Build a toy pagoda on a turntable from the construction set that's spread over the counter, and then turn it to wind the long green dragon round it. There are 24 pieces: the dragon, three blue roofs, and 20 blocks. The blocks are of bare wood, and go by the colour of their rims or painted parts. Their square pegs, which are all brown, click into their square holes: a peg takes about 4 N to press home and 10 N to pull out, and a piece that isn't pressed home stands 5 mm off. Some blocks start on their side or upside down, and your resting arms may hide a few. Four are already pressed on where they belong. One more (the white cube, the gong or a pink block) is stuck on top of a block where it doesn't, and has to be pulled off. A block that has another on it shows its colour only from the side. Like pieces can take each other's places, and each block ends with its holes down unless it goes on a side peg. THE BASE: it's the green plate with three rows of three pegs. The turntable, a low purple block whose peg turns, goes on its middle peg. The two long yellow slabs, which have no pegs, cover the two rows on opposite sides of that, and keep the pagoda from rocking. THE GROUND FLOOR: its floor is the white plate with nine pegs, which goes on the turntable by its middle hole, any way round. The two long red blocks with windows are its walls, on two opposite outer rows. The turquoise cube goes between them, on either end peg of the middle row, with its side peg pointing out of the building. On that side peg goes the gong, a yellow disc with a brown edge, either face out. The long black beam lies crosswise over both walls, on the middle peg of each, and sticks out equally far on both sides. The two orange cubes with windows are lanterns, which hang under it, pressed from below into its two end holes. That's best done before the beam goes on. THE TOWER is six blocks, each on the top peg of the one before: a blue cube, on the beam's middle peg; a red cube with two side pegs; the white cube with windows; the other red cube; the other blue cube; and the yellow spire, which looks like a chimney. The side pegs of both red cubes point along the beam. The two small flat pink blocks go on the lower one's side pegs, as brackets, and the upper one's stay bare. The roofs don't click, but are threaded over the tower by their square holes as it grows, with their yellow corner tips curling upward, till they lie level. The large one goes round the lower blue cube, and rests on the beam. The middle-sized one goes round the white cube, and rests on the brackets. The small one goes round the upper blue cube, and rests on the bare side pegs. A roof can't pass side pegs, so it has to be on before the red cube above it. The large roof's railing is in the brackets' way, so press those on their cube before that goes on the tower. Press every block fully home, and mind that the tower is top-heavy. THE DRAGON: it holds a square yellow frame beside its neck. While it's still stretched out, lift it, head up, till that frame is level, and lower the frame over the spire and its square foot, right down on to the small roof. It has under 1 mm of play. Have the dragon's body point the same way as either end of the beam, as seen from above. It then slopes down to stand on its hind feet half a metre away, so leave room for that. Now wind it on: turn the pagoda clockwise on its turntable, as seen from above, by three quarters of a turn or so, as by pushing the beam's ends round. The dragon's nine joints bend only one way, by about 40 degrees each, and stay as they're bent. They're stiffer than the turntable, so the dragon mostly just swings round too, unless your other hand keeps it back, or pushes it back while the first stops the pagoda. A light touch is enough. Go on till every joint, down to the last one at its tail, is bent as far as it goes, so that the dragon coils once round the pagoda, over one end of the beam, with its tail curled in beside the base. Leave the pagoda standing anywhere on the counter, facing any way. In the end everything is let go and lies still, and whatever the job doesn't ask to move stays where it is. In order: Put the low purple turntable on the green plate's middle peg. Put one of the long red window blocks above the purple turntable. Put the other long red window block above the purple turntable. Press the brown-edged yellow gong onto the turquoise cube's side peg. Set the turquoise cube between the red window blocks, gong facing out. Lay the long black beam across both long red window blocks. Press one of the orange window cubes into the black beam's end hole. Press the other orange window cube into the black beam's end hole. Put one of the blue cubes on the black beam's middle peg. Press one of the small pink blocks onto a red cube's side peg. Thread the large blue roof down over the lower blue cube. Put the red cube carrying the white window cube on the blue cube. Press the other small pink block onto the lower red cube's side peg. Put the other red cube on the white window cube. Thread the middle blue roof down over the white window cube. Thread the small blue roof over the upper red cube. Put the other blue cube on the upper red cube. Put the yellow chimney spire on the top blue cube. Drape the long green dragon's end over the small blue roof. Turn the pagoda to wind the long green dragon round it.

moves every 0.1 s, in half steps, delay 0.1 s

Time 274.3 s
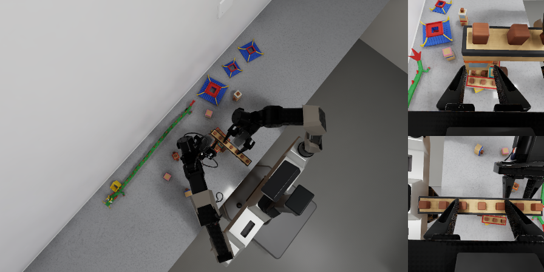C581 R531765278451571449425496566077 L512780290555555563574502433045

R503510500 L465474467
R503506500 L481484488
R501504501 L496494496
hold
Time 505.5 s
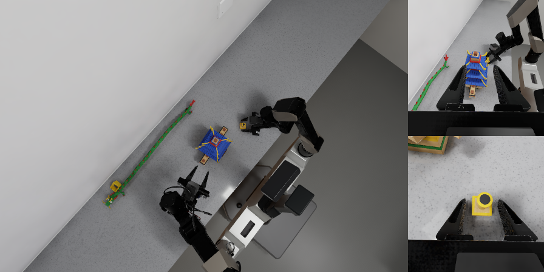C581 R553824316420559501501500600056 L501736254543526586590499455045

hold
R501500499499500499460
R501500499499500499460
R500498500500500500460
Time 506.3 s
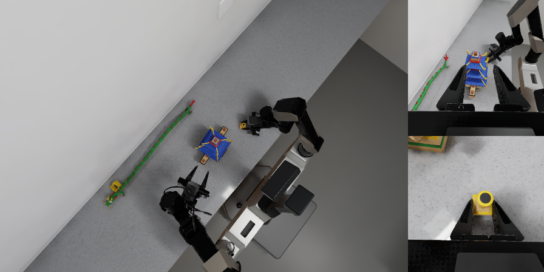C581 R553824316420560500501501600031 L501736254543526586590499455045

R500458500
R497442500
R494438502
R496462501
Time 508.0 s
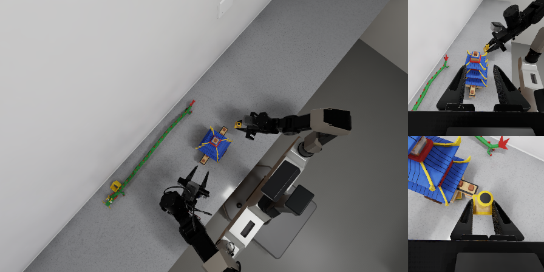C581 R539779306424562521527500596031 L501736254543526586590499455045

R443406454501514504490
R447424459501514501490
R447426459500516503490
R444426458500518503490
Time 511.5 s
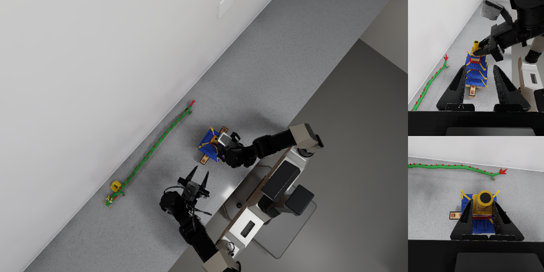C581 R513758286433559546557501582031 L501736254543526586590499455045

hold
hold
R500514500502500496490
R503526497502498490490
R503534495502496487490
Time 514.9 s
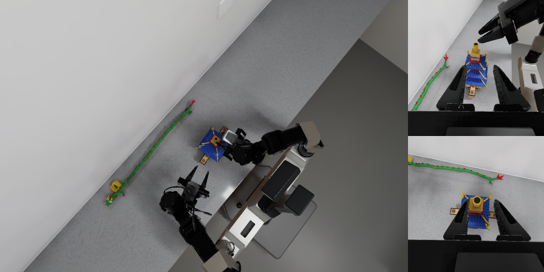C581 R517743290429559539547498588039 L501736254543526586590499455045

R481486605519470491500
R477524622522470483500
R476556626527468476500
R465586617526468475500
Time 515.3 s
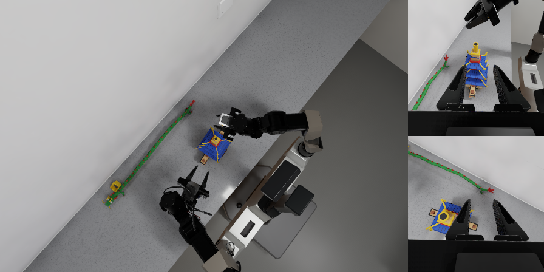C581 R512744309426560529521479596039 L501736254543526586590499455045

R454604605523470474500
R438614587525468480500
R426614574525466486500
R419612556526466493500
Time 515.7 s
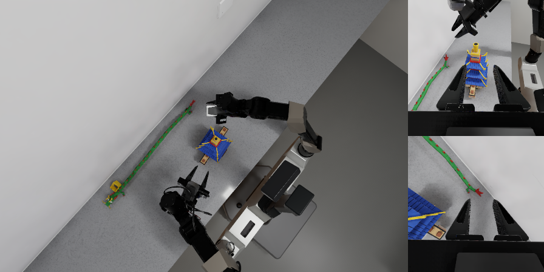C581 R501764325428566522491460591039 L501736254543526586590499455045

R415614546527466500500
R425622530527464503500
R434630522528464502500
R454628511523470499500
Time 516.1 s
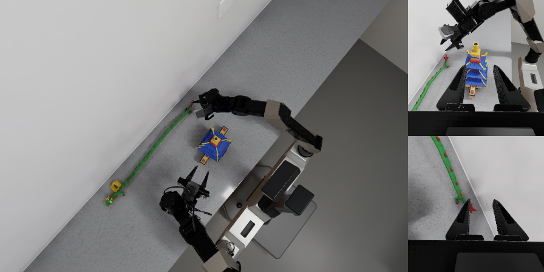C581 R485784331421559515470441575039 L501736254543526586590499455045

R466620504517474498500
R482592500513480499500
R489566502510486502500
R493552501508486503500
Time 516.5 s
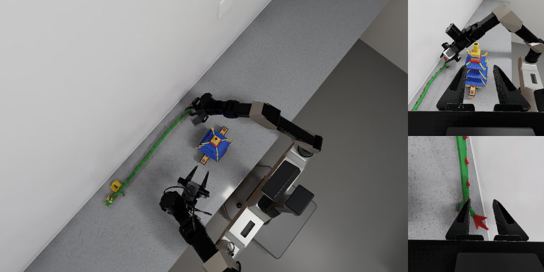C581 R480802331420559509459435564039 L501736254543526586590499455045

R496552501507488502500
R500538503504494499500
R501522504
R501504504
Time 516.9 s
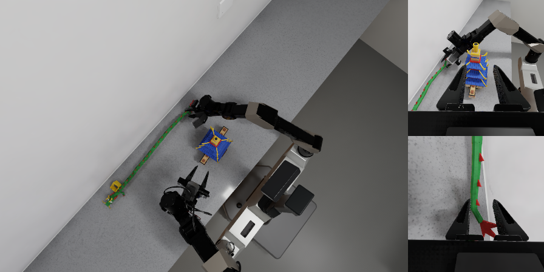C581 R479810330419558506456432558039 L501736254543526586590499455045

R501498504
R501498504
R500498506
R501498504
R501500504
R502500506
R501500504
R501500504
R501498507
R500498506
R492514509
R485532513
R482542510
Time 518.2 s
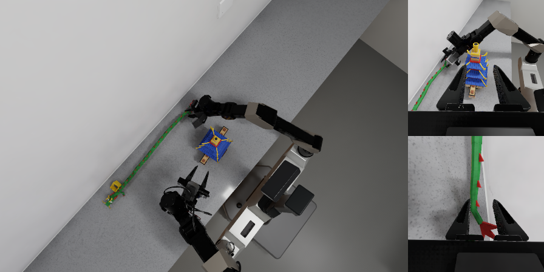C581 R477811331418557507457431558039 L501736254543526586590499455045

R483546505
R484530503
R486516502
R493508501
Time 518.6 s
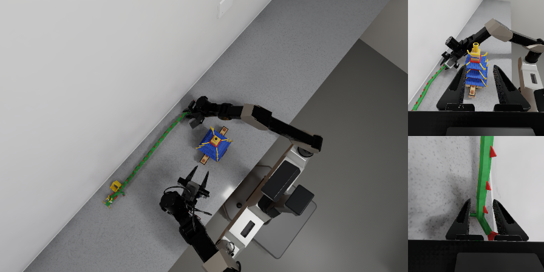C581 R474818331419558506456432558039 L501736254543526586590499455045

R499504501
hold
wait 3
R497502503
R496506501
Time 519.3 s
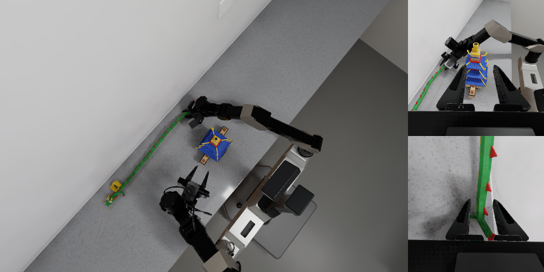C581 R474818331419558506456431558039 L501736254543526586590499455045

R496506501
R499506499
R500504500500500500461
R500500500500500500461
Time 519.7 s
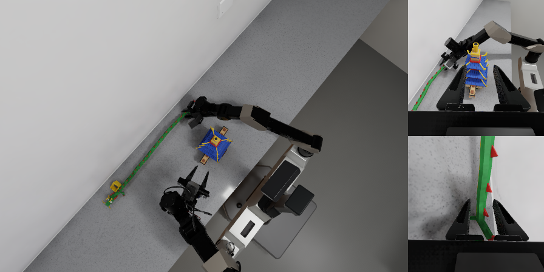C581 R473818332418557507456431558024 L501736254543526586590499455045

R500500500500500500476
R500500500500500500486
R500502500500500500486
R500500500500500500486
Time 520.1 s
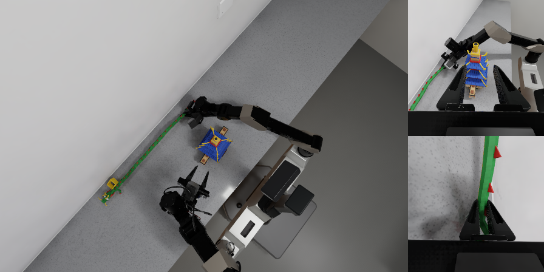C581 R473818332419558507456431558015 L501736254543526586590499455045

R504496504
R508490509
R507490507
R502490506
R500492506
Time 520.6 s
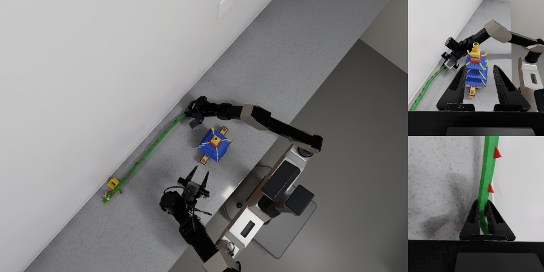C581 R474818332419558507455432557015 L501736254543526586590499455045

R498492504
R498492504
R498494504
R499494501
R499494501
R499494501
R499496501
hold
R527496516499502501490
R552496531
R578492548499506499490
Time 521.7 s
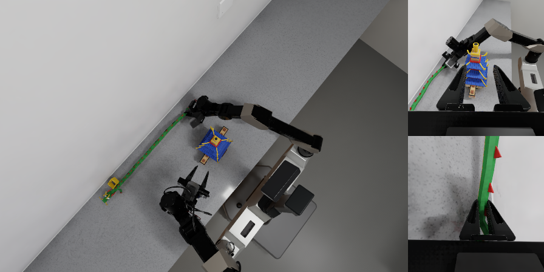C581 R478818334419558506456432558015 L501736254543526586590499455045

R589494558500510500490
R592490555500508500490
R592498552499506499490
R592500552499506499490
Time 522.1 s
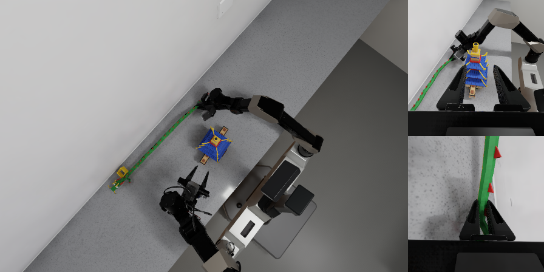C581 R495817344419558510459431560015 L501736254543526586590499455045

R592498555500508500490
R592498555500508500490
R590496553500506500490
R590498553500506500490
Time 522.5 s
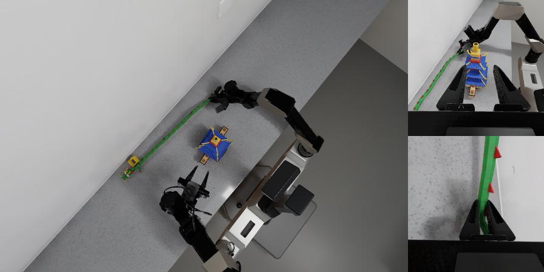C581 R512817354420558513461432562015 L501736254543526586590499455045

R592496555500506500490
R592498555500506500490
R592496555500506500490
R590498553500506500490
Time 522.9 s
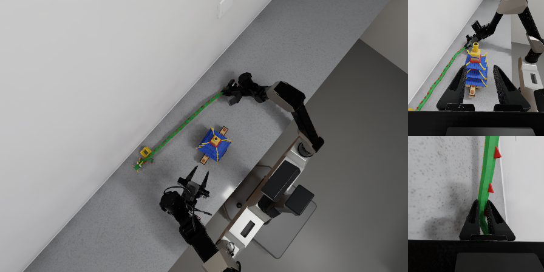C581 R530817365420558515463432563015 L501736254543526586590499455045

R592498555501506501490
R592498555501506501490
R592498555500508500490
R590498553499508501490
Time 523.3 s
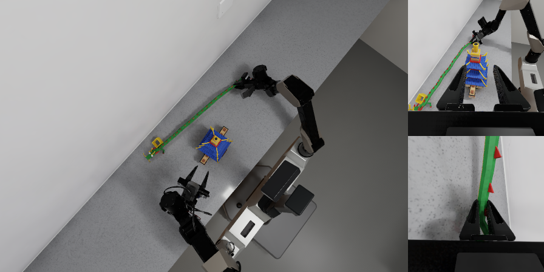C581 R547817375420557519465430563015 L501736254543526586590499455045

R592496552499506501490
R593500554
R593500554499506499490
R592500555499506499490
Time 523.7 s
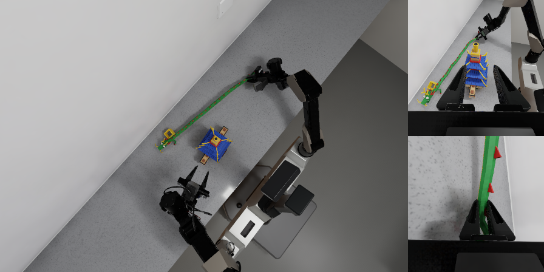C581 R565817384421557520466431564015 L501736254543526586590499455045

R590500553497506500490
R592502555497506500490
R592502555499506501490
R592502555499506501490
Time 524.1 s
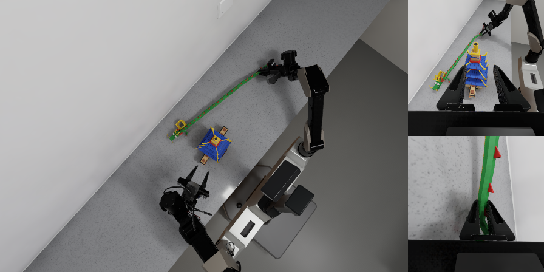C581 R582816394421557522468431564015 L501736254543526586590499455045

R592504555
R592504555499506499490
R592504555497506500490
R590504553
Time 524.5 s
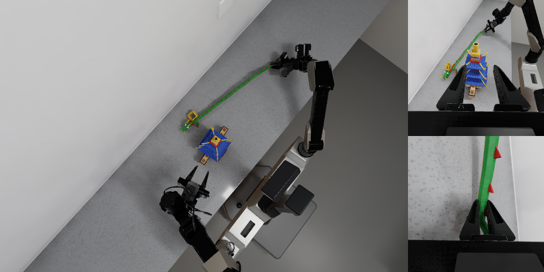C581 R599817404422558523469431565015 L501736254543526586590499455045

R592506555499504501490
R584506549
R574504544499506501490
R541502525
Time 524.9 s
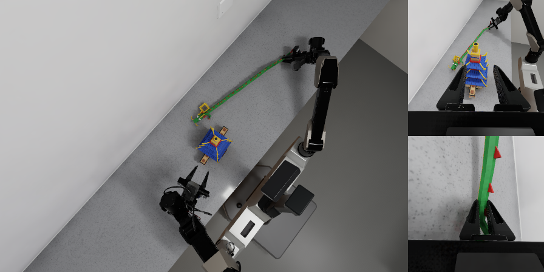C581 R615817414422558524470431566015 L501736254543526586590499455045

R515502508
hold
R495500497
R496498498
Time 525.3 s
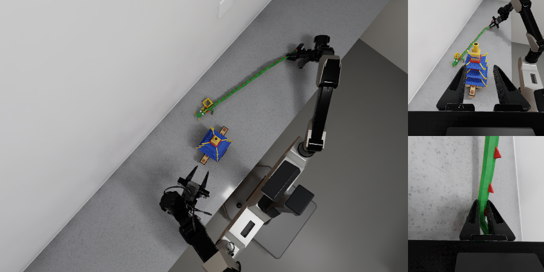C581 R619818416423558527471431566015 L501736254543526586590499455045

R496500498
R496500496
R496500496
R496500498
R496500498
R496502496
R496500496
R496500498
R496502498
R496504496
R496504496499498501528
R496502498499498501528
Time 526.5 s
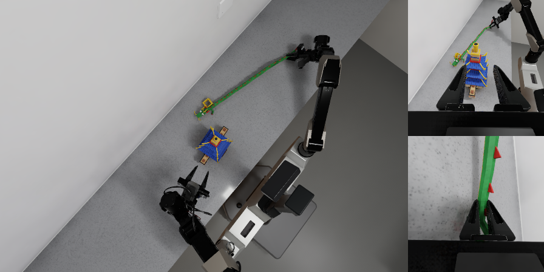C581 R618818416423558526471431566017 L501736254543526586590499455045

R496502498499500501522
R497504497500500500505
R497502497
hold
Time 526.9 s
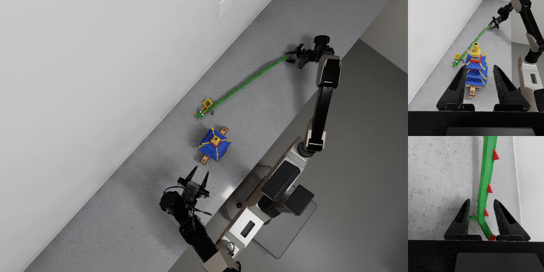C581 R618818415422557526471431567042 L501736254543526586590499455045

hold
R507480496
R519462491
R513448472
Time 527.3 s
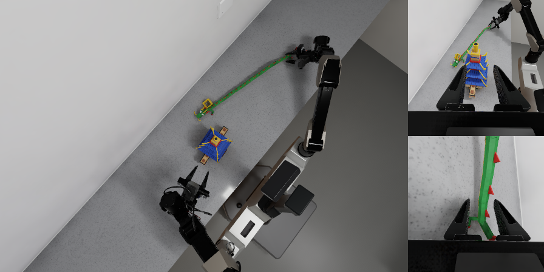C581 R618816413422558524470432567042 L501736254543526586590499455045

R507444459503504497500
R475464439503504495500
R452490431503506492500
R434504420503504492500
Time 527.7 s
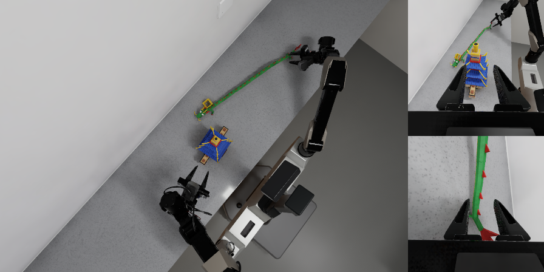C581 R617808405425559530471430565042 L501736254543526586590499455045

R426506413503502492500
R430504415503504492500
R430502418505504493500
R425502419505502493500
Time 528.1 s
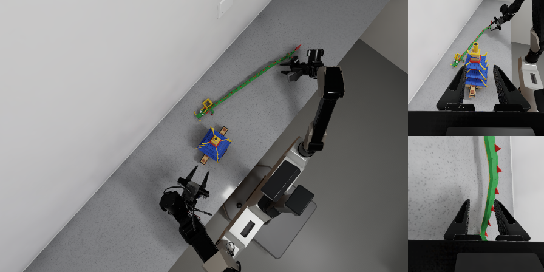C581 R603809391430562535470430564042 L501736254543526586590499455045

R421502417503502492500
R407502414505502490500
R396502408506504489500
R382502404506502489500
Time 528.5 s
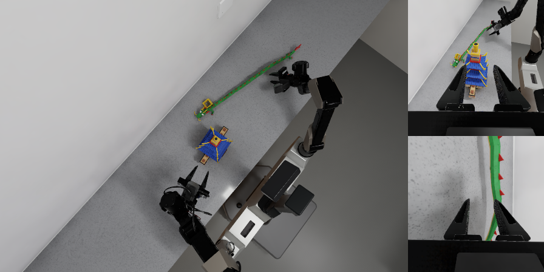C581 R587809376438566542468430564042 L501736254543526586590499455045

R377502406506500489500
R371502412508500491500
R369502416506502489500
R364502423506500489500
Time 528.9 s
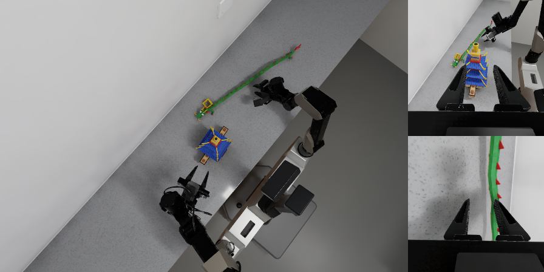C581 R564810360447569549466430563042 L501736254543526586590499455045

R361500431506500489500
R363504437505502490500
R366504440505502490500
R391504453505500490500
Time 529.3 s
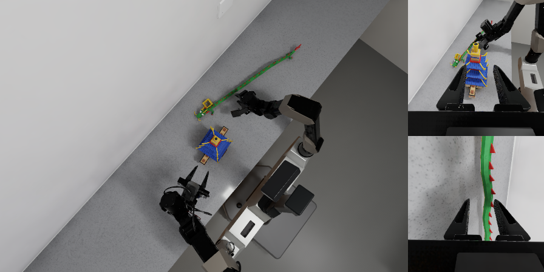C581 R539810349455571554463430561042 L501736254543526586590499455045

R413502462505498493500
R453502480
R482502492
hold
